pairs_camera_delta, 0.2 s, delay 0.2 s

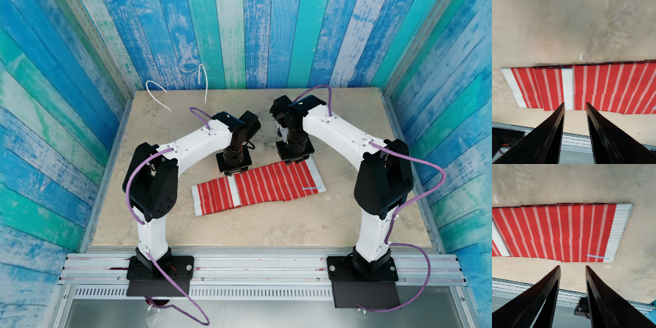R 149 -7 833, 4 50 86, 97 -24 10, 30. L -36 28 858, 2 50 87, 97 -23 11, 30. Camera 852, -2 -49 -87

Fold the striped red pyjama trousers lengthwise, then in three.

R: grip=-1 | L: position x=-5 y=+38 z=+19 rotation rx=-0.3 ry=+0.1 rz=+0.6 grip=+1
